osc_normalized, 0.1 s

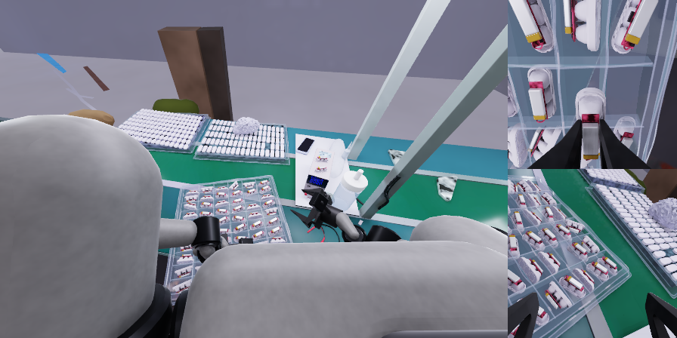R 389 -103 198, 66 69 -29, 74 -55 39, 80. L 235 165 76, -3 -2 -100, -99 -15 3, 13. Base. Camera 60 62 705, 69 -1 -72, -2 -100 0

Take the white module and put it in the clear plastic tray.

[0.000, 0.000, 0.000, 0.000, 0.000, 0.000, -0.77, 0.002, -0.021, -0.001, -0.011, 0.001, 0.002, 1.00, 0.000, 0.000, 0.000]
